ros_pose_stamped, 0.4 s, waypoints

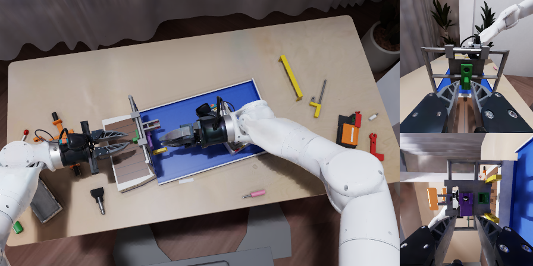R 440 67 142, -4 100 -1, 0 -1 -100, 38. L 465 184 128, 15 -96 -23, -99 -16 3, 18. Camera 172 15 999, 31 -4 -95, -14 -99 0
right_pose: {position: {x: 0.4405, y: 0.0666, z: 0.1422}, orientation: {x: -0.711, y: -0.015, z: 0.017, w: 0.703}}
right_gripper: {position: 0.0377}
left_pose: {position: {x: 0.4647, y: 0.1836, z: 0.1279}, orientation: {x: 0.603, y: -0.502, z: 0.465, w: 0.410}}
left_gripper: {position: 0.0182}

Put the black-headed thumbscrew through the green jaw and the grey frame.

right_pose: {position: {x: 0.4405, y: 0.0665, z: 0.1420}, orientation: {x: -0.711, y: -0.016, z: 0.017, w: 0.703}}
right_gripper: {position: 0.0370}
left_pose: {position: {x: 0.4477, y: 0.2033, z: 0.1377}, orientation: {x: 0.522, y: -0.674, z: 0.371, w: 0.368}}
left_gripper: {position: 0.0179}
